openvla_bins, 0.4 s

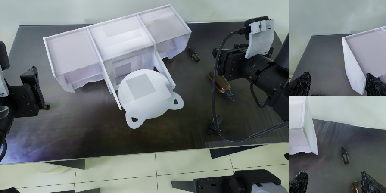R 220 -123 451, -23 -58 78, 97 -22 12, 61. L -253 -45 326, -22 -67 71, 97 -6 24, 64. Camera 567, 5 -44 -90

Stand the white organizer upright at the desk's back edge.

111 127 148 168 113 123 137 153 142 152 167 132 122 137
